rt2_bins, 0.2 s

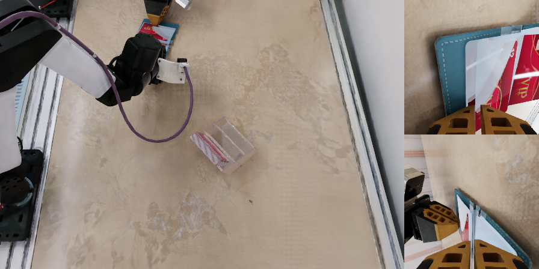R 294 55 38, 26 84 -48, -15 -45 -88, 0. L 276 179 19, -20 -65 -74, -22 -70 68, 0. Camera 382 -537 753, 2 44 -90, 100 -3 1

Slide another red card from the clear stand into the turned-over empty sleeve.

0 128 128 127 128 129 128 255 128 128 128 128 128 128 255
